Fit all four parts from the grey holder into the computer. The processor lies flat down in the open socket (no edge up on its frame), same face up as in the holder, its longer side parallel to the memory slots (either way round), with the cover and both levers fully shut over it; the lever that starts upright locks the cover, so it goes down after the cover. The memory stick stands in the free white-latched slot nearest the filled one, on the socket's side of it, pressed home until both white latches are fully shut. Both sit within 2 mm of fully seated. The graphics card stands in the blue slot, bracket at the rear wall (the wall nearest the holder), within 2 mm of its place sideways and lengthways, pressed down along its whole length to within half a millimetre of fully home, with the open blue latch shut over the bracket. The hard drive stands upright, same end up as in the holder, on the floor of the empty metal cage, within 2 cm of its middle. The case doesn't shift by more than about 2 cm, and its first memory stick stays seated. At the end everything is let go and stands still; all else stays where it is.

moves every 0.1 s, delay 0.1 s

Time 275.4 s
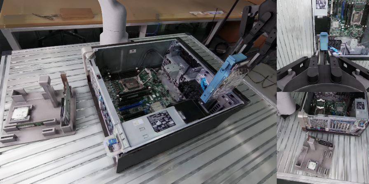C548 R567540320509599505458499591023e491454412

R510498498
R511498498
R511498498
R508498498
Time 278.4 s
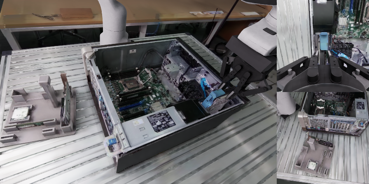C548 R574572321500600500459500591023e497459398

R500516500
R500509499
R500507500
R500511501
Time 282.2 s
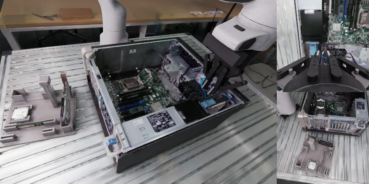C548 R561574326500600500459500591018e493456407

R471505516500499500488
R471505517500499499493
R471506518500500499490
R471507517500500499495
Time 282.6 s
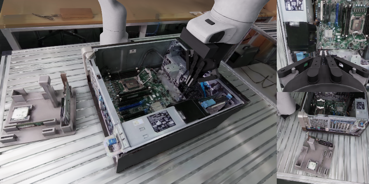C548 R549576333499600500458500591005e489453416

R472509515500500500495
R472510515
R472511516
R472512515
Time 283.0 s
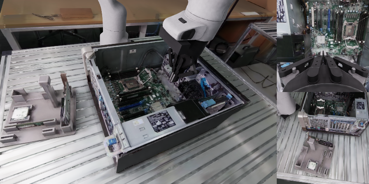C548 R536580339499600500459500591001e486453425

R472513515
R473513514
R473513514
R473513514
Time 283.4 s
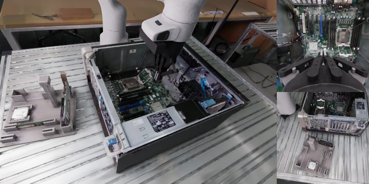C548 R526585344499600500459500591001e485452429

R472513515
R473513515
R484508509
R488509506
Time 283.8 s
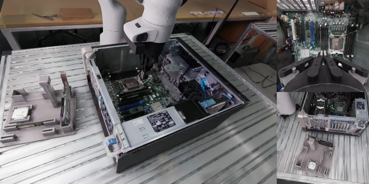C548 R514591350499600500459500591001e483453433

R489510506
R485513508
R491508505
R497506502
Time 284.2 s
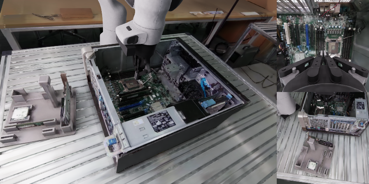C548 R510595352499600500459500591001e482452432

R498508502
R496510503
R496508503
R497506502
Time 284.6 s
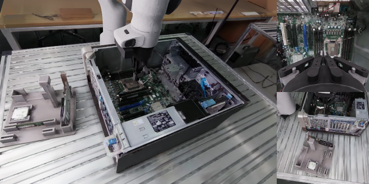C548 R509598353500600500459500591001e483452429

R497507502
R497508502
R497506501
R498503501
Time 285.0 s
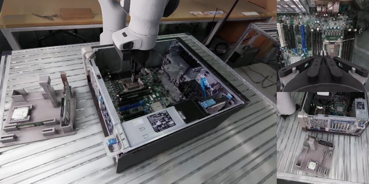C548 R508600353500600500459500591001e483452427

hold
hold
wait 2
R497510499
R496518498
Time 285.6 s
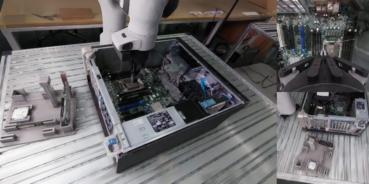C548 R507601354500600500458500591001e484452424

R497519497
R498514497
R499509497
R498511499
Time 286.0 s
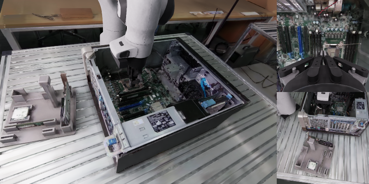C548 R505608353500600500458500591001e485453415

R499511499
R500508499
R500505499
R500504499
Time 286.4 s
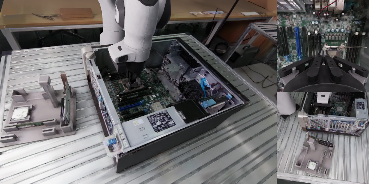C548 R505611353500600500458500591001e486454409

R501505499
R501505499
R501504499
R501502499
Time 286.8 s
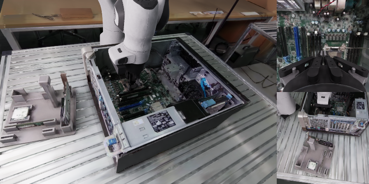C548 R505613352500600500458500591001e486455407

R501502499
hold
hold
hold
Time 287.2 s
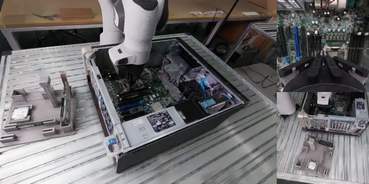C548 R505613352500600500458500591001e486455407

hold
R500477500
R499454499
R493438498500494500499
R487442498501489500499
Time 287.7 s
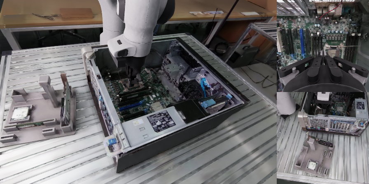C548 R504601351500600499457501590001e484453422

R477452494501486500499
R475450490501484500499
R474453490501484500499
R474459491501484500499
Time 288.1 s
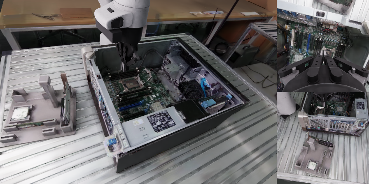C548 R496580348500600499439500579001e479455447

R472473490501486500514
R471483490501489500500
R469493489500490500506
R468498488500490500500
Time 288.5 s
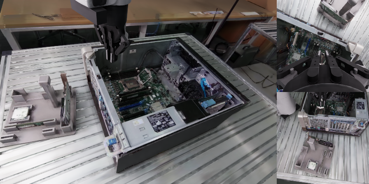C548 R484570344500600500425500566014e477457452

R468501488500490500500
R468501487501490499505
R468500486500490499511
R468500486500490500509
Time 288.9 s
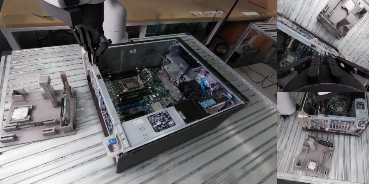C548 R471570339500600500416500554013e476455446

R468500487500490500509
R469501488501490500505
R468500486500490500510
R468500486500490500505
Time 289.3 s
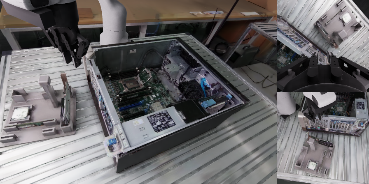C548 R456570333500600500408500539026e474453438

R469500487500490500509
R467501487500490500505
R468500486500490500510
R468500487501490500506
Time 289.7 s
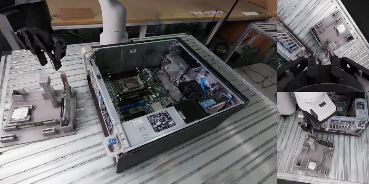C548 R444570329500600499404500527035e472453431

R469500486501490499510
R470500486500490499505
R471501486500490499509
R471502487500490499505
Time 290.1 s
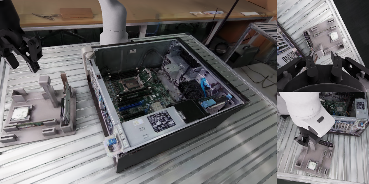C548 R429571323499600500401499510045e470453420

R474507488500490499510
R476510488500490499506
R482516490500490500500
R484520491500490500500
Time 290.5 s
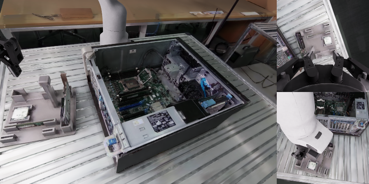C548 R418575319500600500400500495056e469454410

R488527493500490499500
R490530494499490499500
R492529494499491499500
R495524495499492500500
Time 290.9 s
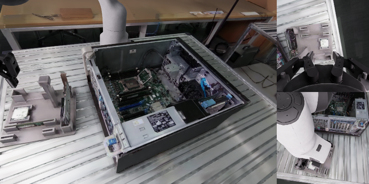C548 R414585318500600500402500482056e468457400

R497519495500494499500
R499510496500497499500
R499509497
R500509498499499500500
